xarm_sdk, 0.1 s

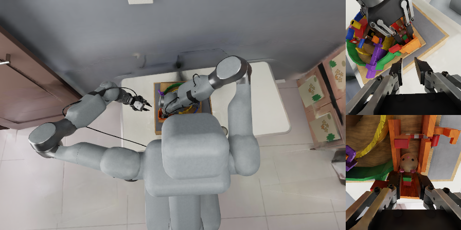R 345 101 129, 9 23 -97, -99 9 -7, 27. L 367 178 204, -3 -58 -82, -81 49 -31, 22. Camera -43 50 1316, 31 -1 -95, -5 -100 0
right.set_servo_cartesian([344.6, 100.7, 129.2, -176.1, 13.6, -94.5])
right.set_gripper_position(224)
left.set_servo_cartesian([367.4, 178.0, 203.6, -158.9, -29.1, -131.7])
left.set_gripper_position(184)

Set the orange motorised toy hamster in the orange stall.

right.set_servo_cartesian([343.9, 100.1, 125.2, -176.0, 13.6, -94.5])
right.set_gripper_position(0)
left.set_servo_cartesian([367.2, 178.0, 203.5, -159.0, -29.0, -131.6])
left.set_gripper_position(195)
